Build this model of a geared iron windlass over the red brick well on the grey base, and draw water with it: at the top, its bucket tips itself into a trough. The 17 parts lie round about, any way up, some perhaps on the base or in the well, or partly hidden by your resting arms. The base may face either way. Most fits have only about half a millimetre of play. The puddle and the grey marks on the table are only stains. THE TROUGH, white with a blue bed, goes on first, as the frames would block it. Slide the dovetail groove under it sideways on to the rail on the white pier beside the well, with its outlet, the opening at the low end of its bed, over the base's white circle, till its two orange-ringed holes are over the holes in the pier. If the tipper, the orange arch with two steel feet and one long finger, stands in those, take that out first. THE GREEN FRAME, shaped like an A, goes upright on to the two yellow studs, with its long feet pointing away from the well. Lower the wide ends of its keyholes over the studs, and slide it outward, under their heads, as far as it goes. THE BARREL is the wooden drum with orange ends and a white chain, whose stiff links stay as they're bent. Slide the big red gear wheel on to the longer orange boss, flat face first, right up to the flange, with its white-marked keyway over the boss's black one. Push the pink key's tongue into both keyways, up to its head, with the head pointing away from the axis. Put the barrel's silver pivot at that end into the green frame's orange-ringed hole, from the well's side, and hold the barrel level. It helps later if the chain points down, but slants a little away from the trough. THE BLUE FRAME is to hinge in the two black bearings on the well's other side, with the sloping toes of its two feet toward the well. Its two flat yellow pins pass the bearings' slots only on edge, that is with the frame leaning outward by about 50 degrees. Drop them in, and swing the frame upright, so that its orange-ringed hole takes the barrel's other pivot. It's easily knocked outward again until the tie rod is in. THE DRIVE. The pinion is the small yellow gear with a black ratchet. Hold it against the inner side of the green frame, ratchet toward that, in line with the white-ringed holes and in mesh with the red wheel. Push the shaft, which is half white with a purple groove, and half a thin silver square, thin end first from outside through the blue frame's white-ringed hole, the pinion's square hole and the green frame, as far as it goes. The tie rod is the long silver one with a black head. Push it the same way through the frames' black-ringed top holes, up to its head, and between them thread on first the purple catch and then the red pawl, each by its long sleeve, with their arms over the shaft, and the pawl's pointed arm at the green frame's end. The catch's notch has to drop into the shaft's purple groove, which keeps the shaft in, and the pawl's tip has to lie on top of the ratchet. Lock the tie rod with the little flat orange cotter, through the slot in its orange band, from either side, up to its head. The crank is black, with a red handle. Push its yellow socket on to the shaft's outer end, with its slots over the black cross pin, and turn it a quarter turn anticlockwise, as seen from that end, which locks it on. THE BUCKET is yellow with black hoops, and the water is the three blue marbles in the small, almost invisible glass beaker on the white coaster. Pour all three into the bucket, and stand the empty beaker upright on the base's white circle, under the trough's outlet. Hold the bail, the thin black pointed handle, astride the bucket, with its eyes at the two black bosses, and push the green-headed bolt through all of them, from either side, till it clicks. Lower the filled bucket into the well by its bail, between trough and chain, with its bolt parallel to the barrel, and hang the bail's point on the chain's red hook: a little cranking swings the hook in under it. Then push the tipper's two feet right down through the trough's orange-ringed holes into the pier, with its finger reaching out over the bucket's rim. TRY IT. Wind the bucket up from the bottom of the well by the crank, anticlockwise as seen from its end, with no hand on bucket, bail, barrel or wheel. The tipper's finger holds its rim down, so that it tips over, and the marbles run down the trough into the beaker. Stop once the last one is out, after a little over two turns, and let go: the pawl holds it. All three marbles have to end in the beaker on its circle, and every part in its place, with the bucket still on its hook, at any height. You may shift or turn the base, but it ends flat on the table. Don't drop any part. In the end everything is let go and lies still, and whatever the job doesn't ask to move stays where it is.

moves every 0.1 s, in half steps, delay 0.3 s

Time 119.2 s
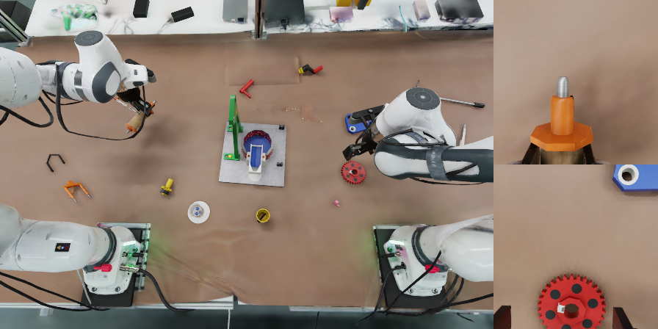C571 R596711328498600500596502527084e636565251 L394710375499600500584501446036e381571283

R507518504
R507514504
R507514504
R507514504
